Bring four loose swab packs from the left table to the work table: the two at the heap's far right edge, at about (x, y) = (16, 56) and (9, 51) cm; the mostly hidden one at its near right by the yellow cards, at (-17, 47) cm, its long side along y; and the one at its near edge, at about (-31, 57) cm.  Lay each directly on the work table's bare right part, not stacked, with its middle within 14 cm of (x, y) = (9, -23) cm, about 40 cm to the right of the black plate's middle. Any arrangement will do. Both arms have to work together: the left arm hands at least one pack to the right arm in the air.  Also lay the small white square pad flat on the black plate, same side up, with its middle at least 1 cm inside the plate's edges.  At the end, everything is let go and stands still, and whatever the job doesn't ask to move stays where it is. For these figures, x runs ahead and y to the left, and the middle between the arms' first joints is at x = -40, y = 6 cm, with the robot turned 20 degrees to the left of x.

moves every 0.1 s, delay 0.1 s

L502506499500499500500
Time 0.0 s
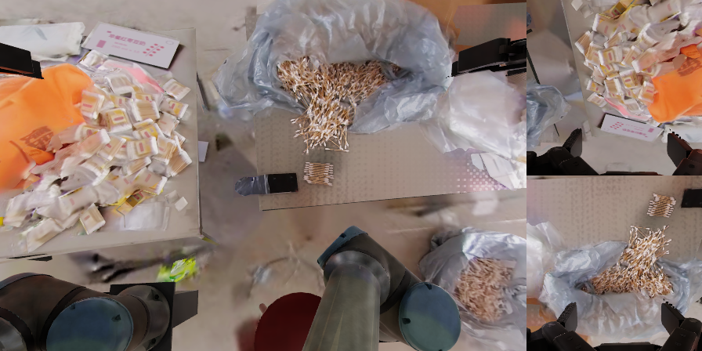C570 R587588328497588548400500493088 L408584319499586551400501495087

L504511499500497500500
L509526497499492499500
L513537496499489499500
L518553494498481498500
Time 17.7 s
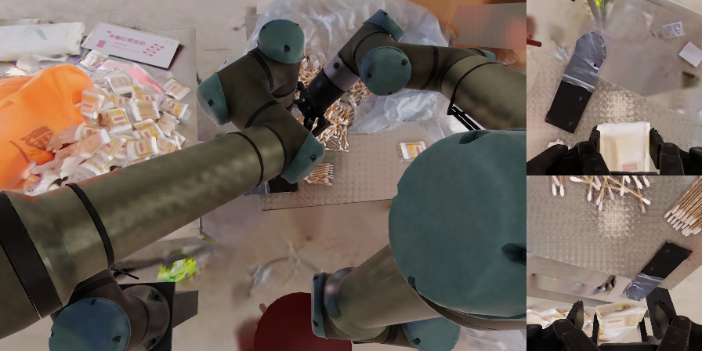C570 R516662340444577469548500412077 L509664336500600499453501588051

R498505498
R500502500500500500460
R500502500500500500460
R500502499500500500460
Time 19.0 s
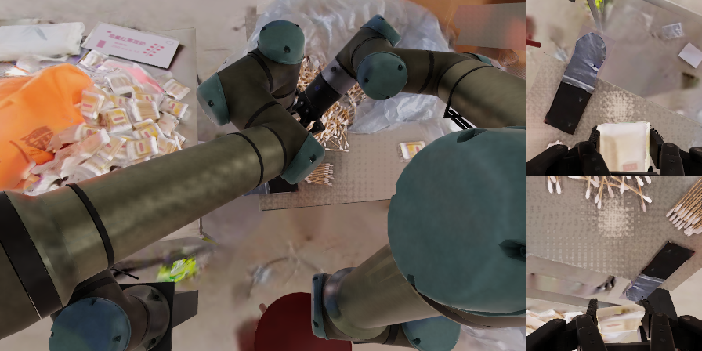C570 R516663339443576469548500412047 L509664336499600499452500588051

L502498500500500500514
L502499500500500499512
R507501503 L495498498
R513501505 L488496495
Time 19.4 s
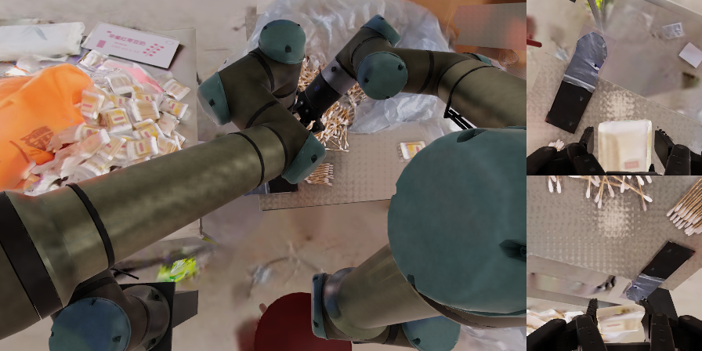C570 R516663339443576469548500412047 L509664336500600499452501588065

R530501507500501500490 L470494494500497500500
R543502506 L458494495500493500500
R560503498500504500490 L451498508500477500500
R568503489500506499490 L453503520500464500500
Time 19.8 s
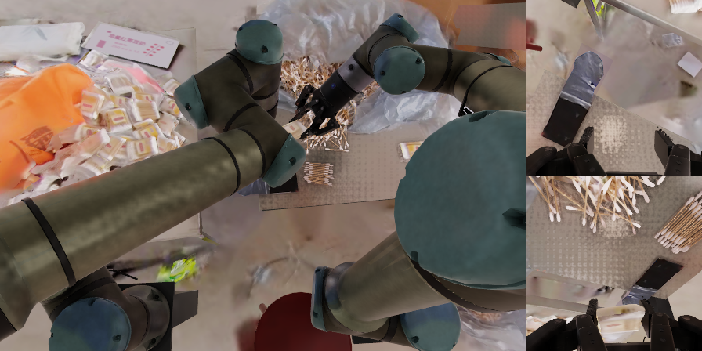C570 R530664342442576470546501411047 L496662334500600499444501583065

R573503481500509499490 L458506527500455500500
R573503480500509500490 L463508526500455501500
R572503480500510500490 L467507524500454501500
R572503481500510500490 L469507524500454500500
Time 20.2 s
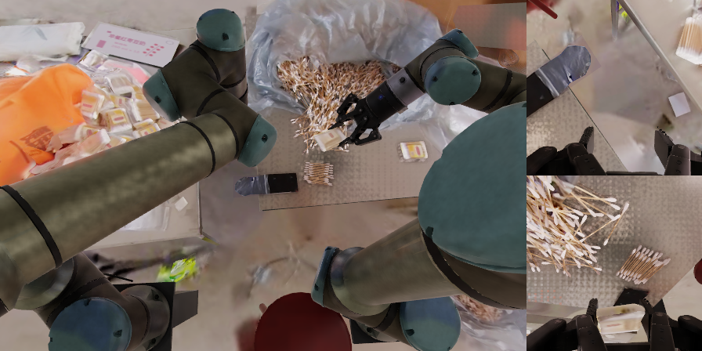C570 R557665335440576478535501406047 L481664343500600499407500538065

R572503481500511500490 L470506523500454500500
R573503480500511501490 L470506523500455500500
R573503480499511500490 L470505523500455500500
R572503480499510500490 L470506523500455500500
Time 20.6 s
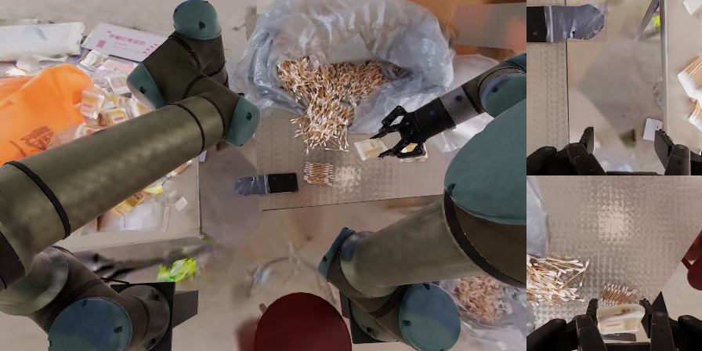C570 R584666329437576486522501402047 L470666351500600499402500480065

R572506481500509500490 L470506524500454500500
R572509481500509500490 L469506524500455500500
R565522485500506500490 L466507526500455500500
R557533488500504500490 L464508527500455500500
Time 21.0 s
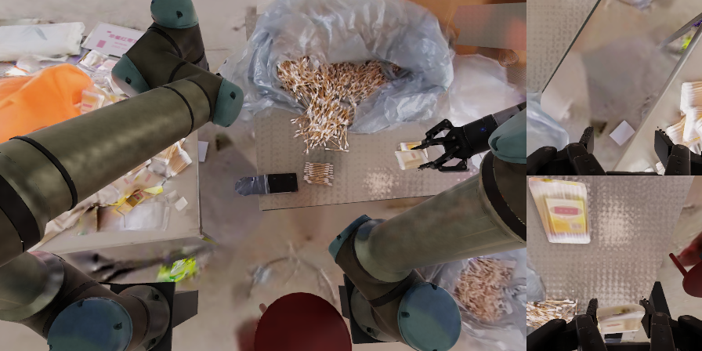C570 R611669322436577493511500401047 L458669359501600500429500429065

R540542494 L459511531500459500500
R528541496 L455513534500464500500
R515533499 L458515531500479501500
R509525499 L465515526500491501500
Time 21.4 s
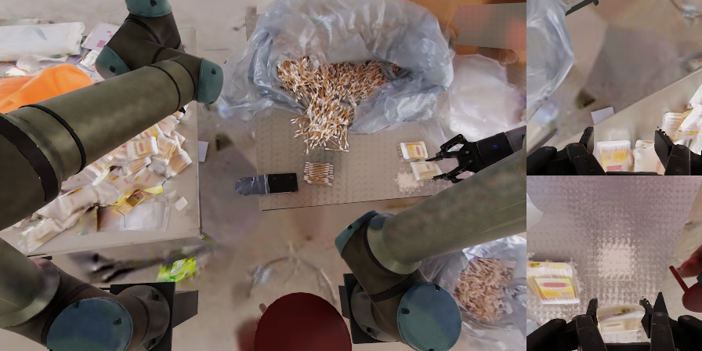C570 R623683321436577494509501400047 L443673370501600500469500405065

R503517500 L477511517
R501513499 L484508512
R500507499 L493503505
R499503499 L496502503
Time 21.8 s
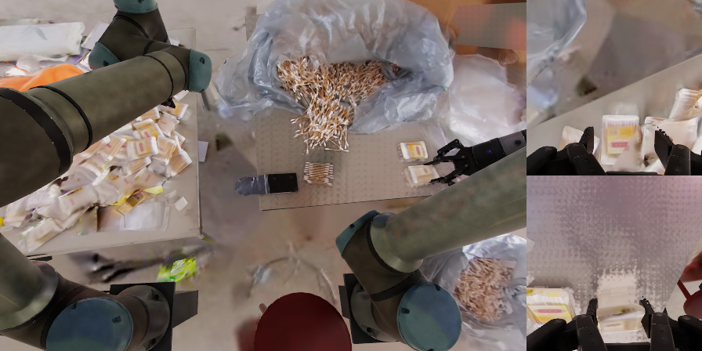C570 R624688321436577495509501400047 L436676375500600500469500405065

hold
hold
R500501499499500501519 L499507501
R500501499499500501519 L498514502
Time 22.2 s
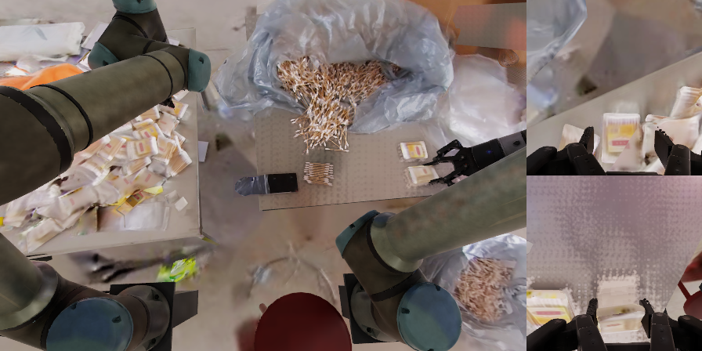C570 R624688321436577494509501400047 L436677375500600500469500405065

R500500500500500500519 L498530502500501500500
R500500500500500500513 L497541502
R501493500 L498541501
R503486500 L498532500
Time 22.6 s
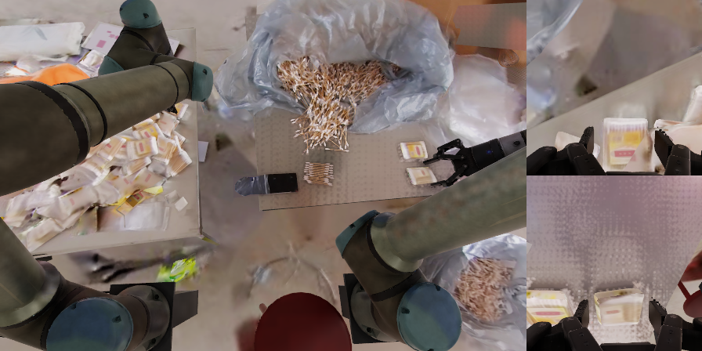C570 R624688321436576494509500400066 L435689376500600500468500405065

R508470500 L499521499
R511459501 L499515499
R511462501 L499507499
R507474500 L499503499
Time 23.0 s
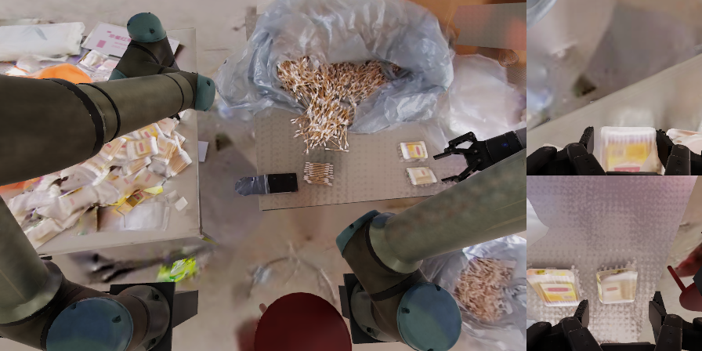C570 R627675321436576494509500400066 L435695376500600500468500405065

R504488499
R502495500
hold
hold
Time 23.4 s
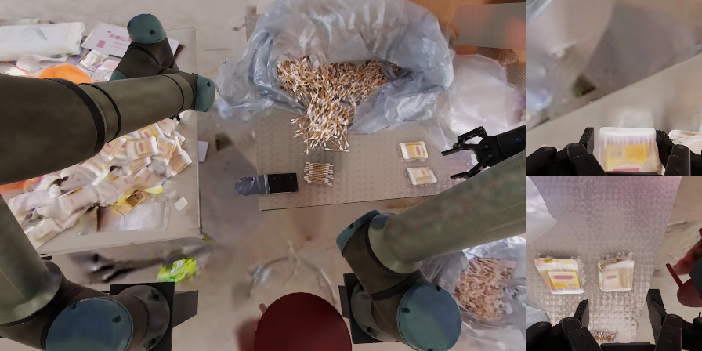C570 R628672321436576494509500400066 L435695376500600500468500405065

hold
L500500500500501500460
L500500500500501500460
L500500500500500500460
L500501500500500500460
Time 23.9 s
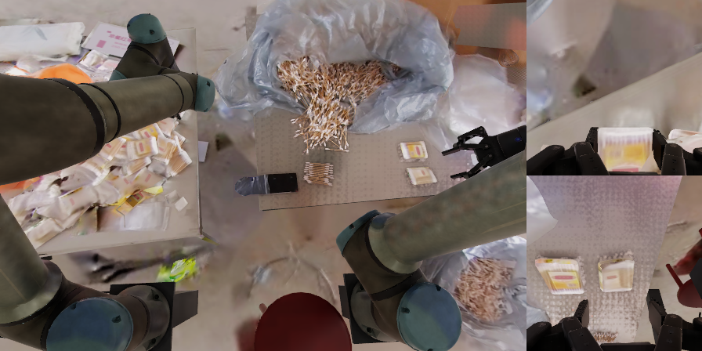C570 R628672321436576494509500400066 L435695376500600500467500405056

L500501500500500500460
L500501500500500500460
L503495498
L507490497
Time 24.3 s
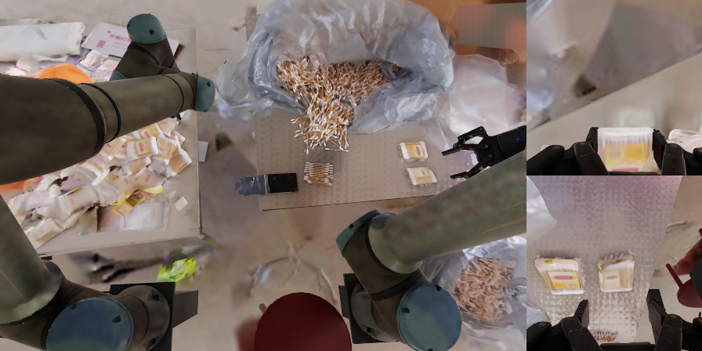C570 R628672321436576494509500400066 L435695376500600500468500405056

R494498501500500500510 L520481493
R488497503500500500510 L530476490
R471492507500498500509 L538465485500503500490
R459489511500497500500 L539458482500506500490
